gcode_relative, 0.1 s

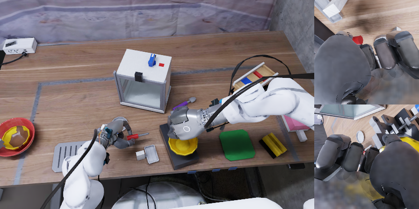R 409 -80 148, 62 13 -78, 22 -98 1, 12, tips -28 -146 245, -27 -167 246, -8 -135 152, 11 -139 143, 32 -146 135. L 414 88 74, 1 -50 -86, 94 31 -17, 14, tips -19 155 237, -19 177 237, 0 141 147, 18 145 139, 35 150 128. Camera 36 32 885, 53 -5 -84, -10 -100 0

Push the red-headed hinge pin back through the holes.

T1 G91 G1 X0.0 Y0.0 Z0.0 A0.0 B0.0 C0.0 S0.0
T2 G91 G1 X4.8 Y-13.2 Z6.0 A-0.6 B1.4 C-1.1 S0.0
